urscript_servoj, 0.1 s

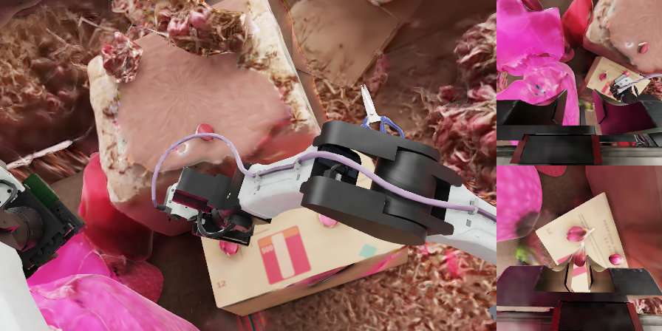R joints 44 138 93 -13 -4 -6, 380 141 256, 34 41 -85, 77 -64 0, 26. L joints 15 104 98 -53 2 3, 414 337 503, 51 10 -85, 20 -98 0, 56. Camera 2 3 1114, 49 6 -87, -46 -83 -31
servoj([0.7606, 2.4117, 1.6233, -0.2262, -0.0615, -0.1012]) # right
rq_move(179) # right
servoj([0.2557, 1.8099, 1.7131, -0.9314, 0.0337, 0.0547]) # left
rq_move(91) # left

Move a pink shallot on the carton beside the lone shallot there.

servoj([0.7579, 2.5027, 1.7286, -0.2921, -0.0002, 0.0025]) # right
rq_move(197) # right
rq_move(89) # left
